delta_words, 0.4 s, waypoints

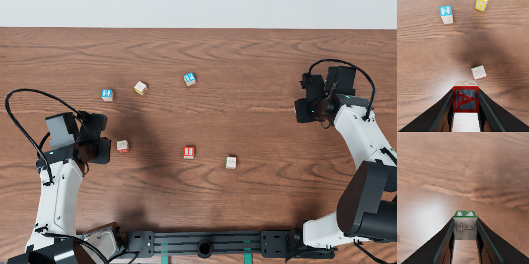R 316 785 361, -8 90 42, 98 0 19, 30. L -283 783 245, 3 90 44, 99 2 -12, 30. Camera 892, 0 94 34, 100 0 0

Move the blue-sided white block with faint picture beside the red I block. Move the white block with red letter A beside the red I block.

R left 157 down 6 near 11 tipnear 1 ccw 19 close 30 L right 156 down 10 near 54 tipnear 3 cw 20 tipright 1 close 29
